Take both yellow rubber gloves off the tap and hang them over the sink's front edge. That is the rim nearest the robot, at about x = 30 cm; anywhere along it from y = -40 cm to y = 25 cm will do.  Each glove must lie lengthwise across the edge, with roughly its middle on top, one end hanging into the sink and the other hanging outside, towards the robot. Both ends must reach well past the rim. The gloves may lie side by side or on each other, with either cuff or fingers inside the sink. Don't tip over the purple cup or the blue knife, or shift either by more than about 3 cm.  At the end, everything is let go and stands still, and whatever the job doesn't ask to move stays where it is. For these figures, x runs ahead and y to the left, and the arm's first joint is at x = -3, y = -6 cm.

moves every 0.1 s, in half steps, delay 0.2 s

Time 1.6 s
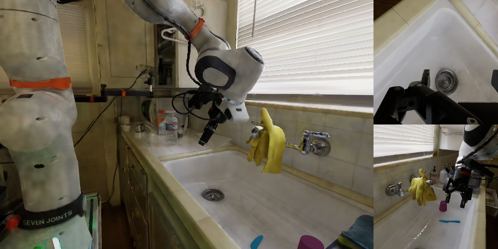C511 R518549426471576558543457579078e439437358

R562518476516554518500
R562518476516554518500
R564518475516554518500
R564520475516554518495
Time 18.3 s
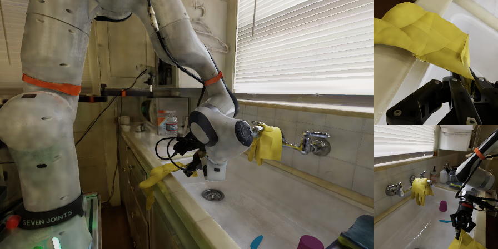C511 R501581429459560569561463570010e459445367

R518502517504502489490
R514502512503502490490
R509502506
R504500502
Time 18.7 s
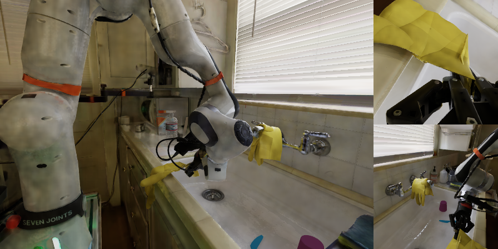C511 R502582431461560570560460569010e459445368

hold
hold
hold
hold
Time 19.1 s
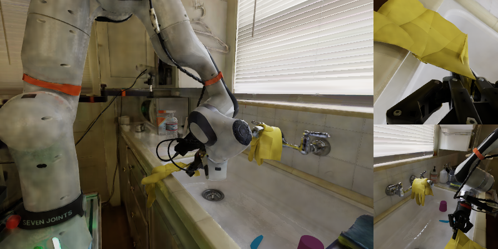C511 R503582431462561570560458569010e459445368

hold
hold
hold
hold
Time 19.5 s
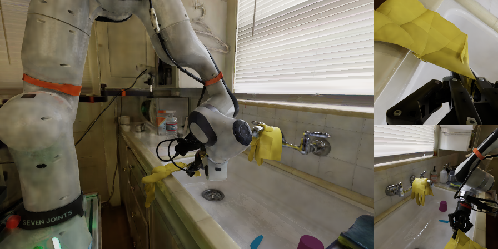C511 R503582431462561570560458568010e459445368

hold
R499500498500500500536
R499500498500500500536
R499500498500500500536
R497500500500500500527
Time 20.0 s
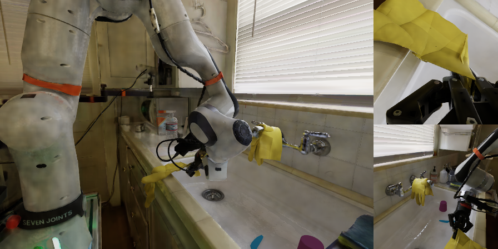C511 R503582431462561570560458568019e459445368

R497500500500500500519
R497500500500500500510
hold
hold
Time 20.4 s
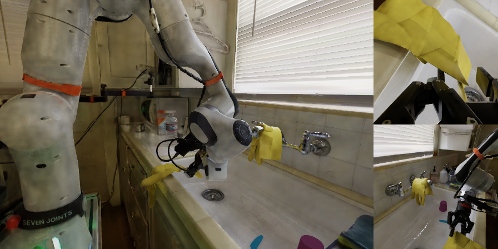C511 R503582431462561570560458568046e459445368

hold
hold
hold
hold
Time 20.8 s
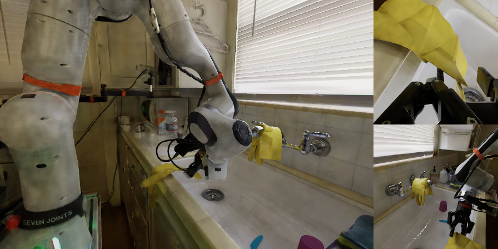C511 R503582431462561570560458568046e459445368

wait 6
R504494495
R509490488
R523480471498500501505
R536472451498498501505
R548462434500500503507
R554452428500502507500
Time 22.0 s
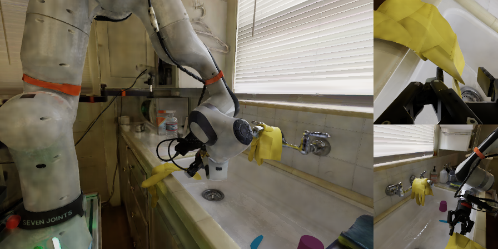C511 R505581429464561570560458568051e459445366

R556444434503512518507
R556438441505520524505
R553436451507528532508
R551436455506532535500
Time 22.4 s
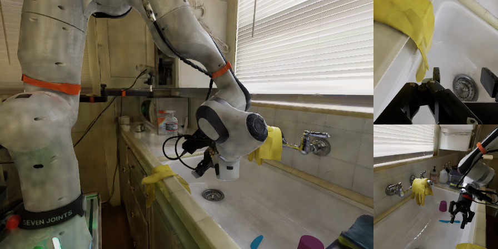C511 R514574420467560573565458563058e458444362

R553438461507536537507
R556438468509540536500
R561448477511544532500
R564458485510546527500
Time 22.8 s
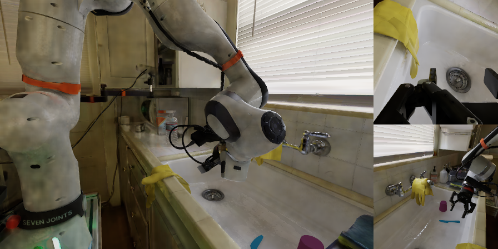C511 R523565413476552582582467546066e457443358

R567468493511548522500
R568478497509550518500
R568486497506552515500
R568490497504552515500
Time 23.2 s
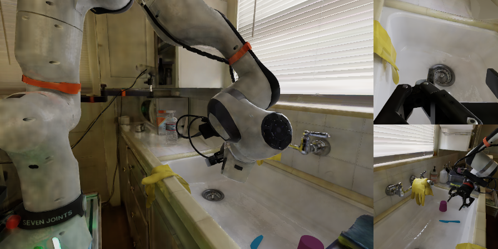C511 R532561413490546588592471525066e457443357

R568490497504552515500
R566490501502552513500
R565490504504552512500
R564492505504552512500
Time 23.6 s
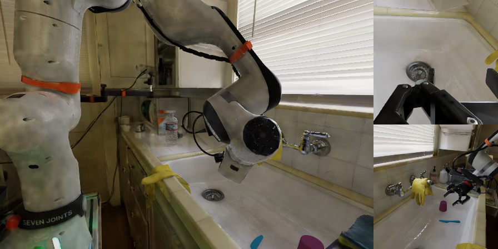C511 R544560412513544589597475498066e455442357

R561492505505548514500
R555492504504544512500
R548492504506536511500
R541492505504530509500
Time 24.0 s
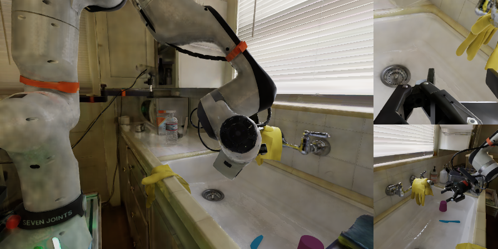C511 R554559412536543583593478470066e454441358

R535494504504526509500
R531494502503522508500
R528494504503518508500
R529494506502516506500
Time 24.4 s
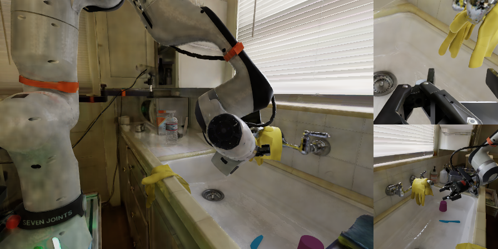C511 R558559412545542578589481459066e453441359

R525494507504512505500
R526494508504512505500
R528494507502512503500
R525494507501510504500
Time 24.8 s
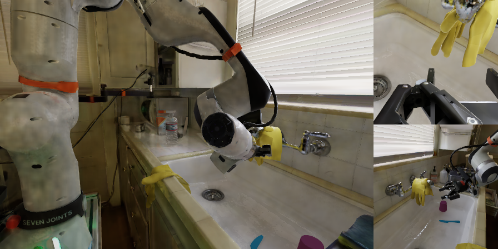C511 R560559412550542576586483453066e453441360

R522494509
R519494508
R518494507
R518494507
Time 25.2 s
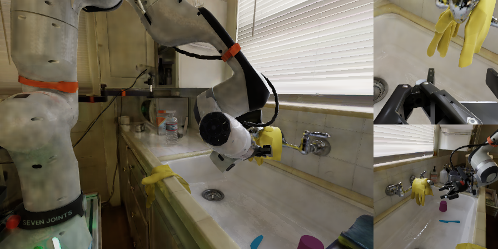C511 R561559412552543574585483450066e453441360

R516494508
R515496506
R509500506
R507504502
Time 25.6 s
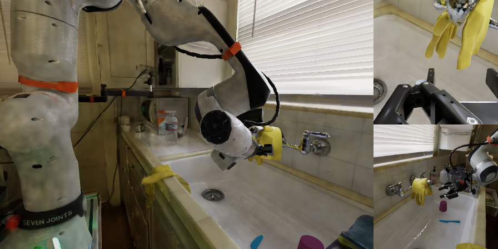C511 R562557412553543573584484449066e453441360

R504506499
R503508498
R502508499
R500506497
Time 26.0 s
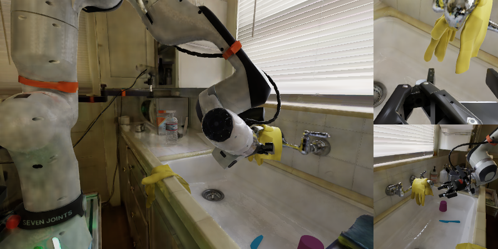C511 R563557413553543573584484449066e453441360

hold
hold
hold
hold
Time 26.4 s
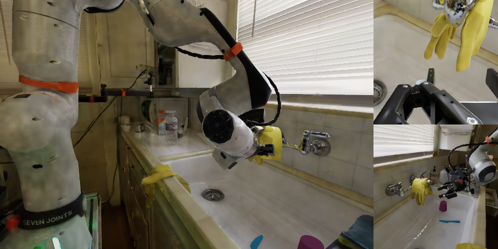C511 R563558412553543573584485448066e454441361

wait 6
R504498505
R509500508
R527504520
R543508531
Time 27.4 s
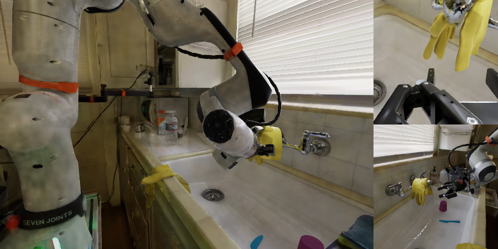C511 R564558413553543573584484449066e454442361

R553514538
R557520540
R549522533
R546520528
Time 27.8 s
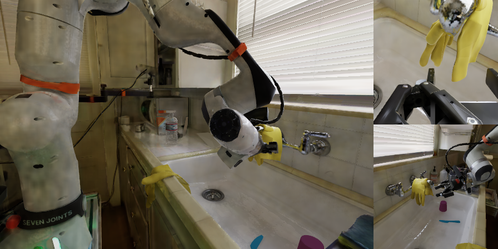C511 R569557417552542574585483450066e457443363

R539518523
R536514521
R532512519
R528512517
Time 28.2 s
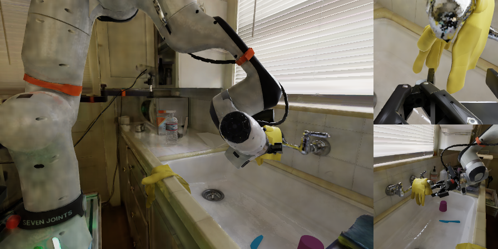C511 R574559420551542575585483451066e462446365

R522512513
R522512513
R522510513500506503500
R520510513500506503500
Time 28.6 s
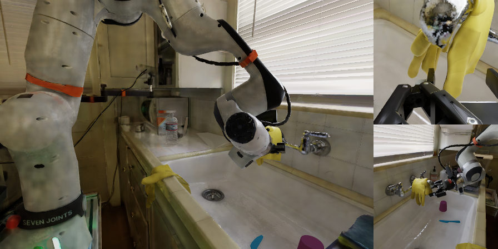C511 R576560422551542575586483451066e464447366

R514508509501506504460
R512508506501506504460
R510508503501506504460
R508508504500506503460
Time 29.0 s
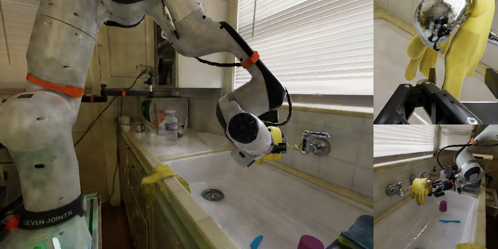C511 R578560423551542575586483451055e465448367

R507506502500506503460
R505506504501504502462
R506502501501502502471
R506502498501502502480
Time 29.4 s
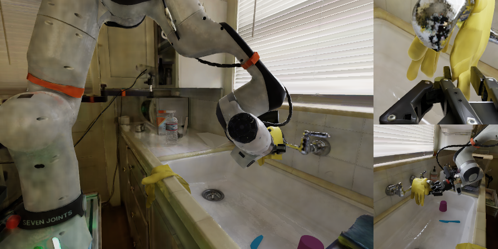C511 R578561424552543574585484450019e465449367

R504502495500502500487
R500500497500500500487
R499498498500500500487
hold
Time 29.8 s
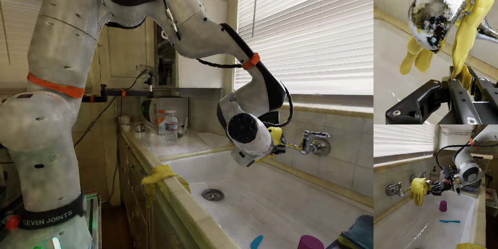C511 R579561424552543574585484449012e466449368

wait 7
R492496493
R489494486
R474488465
R458482447
R438468434500494500490
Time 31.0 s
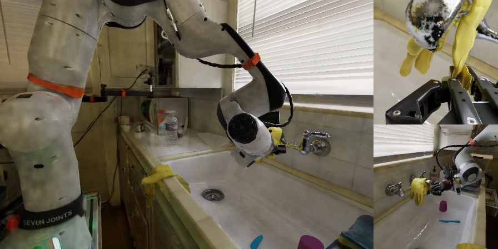C511 R579561423553543573584484448012e465448367

R423456430500492500490
R428460444503492500490
R413442447503486500490
R401426451502480503490
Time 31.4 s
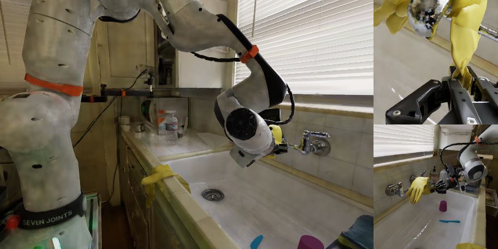C511 R575557414552545572585483450012e460445363

R391406454502472503490
R385390459504468505490
R374384471505460504490
R366386480505452504490
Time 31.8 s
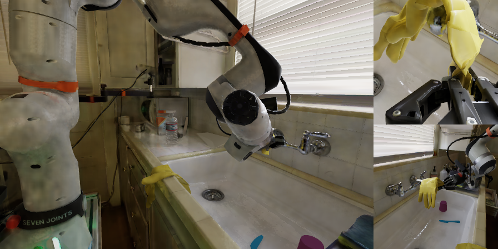C511 R563545406542548577591482462012e446439356

R363390490504446505490
R365396493505444506490
R372414488503448508490
R378430483502450506490
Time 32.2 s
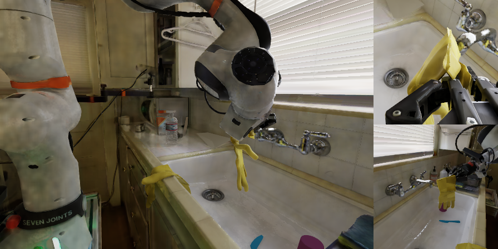C511 R550531404524550584597481483012e434436350

R397450482502460506490
R401466474502462506490
R399478465502460506490
R397484459502460506490
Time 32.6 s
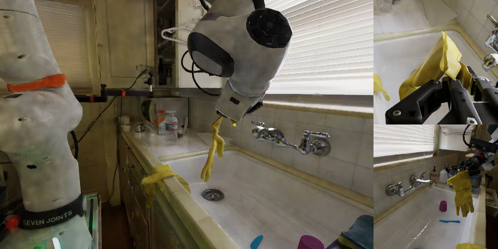C511 R534523400504552585598482507012e425435347

R395488453502458503490
R396488450503456500490
R400488452503458500490
R399488451503458500490
